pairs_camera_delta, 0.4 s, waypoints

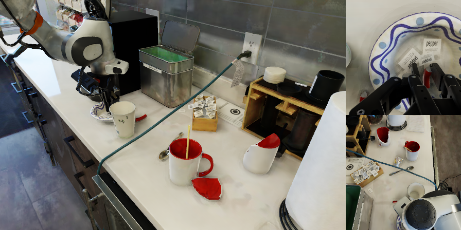R -249 -20 937, -1 83 55, -65 -43 63, 27. Camera 533, 1 -83 -55

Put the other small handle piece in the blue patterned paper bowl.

position x=+0 y=-21 z=-14 rotation rx=-0.2 ry=+0.3 rz=+0.1 grip=-1
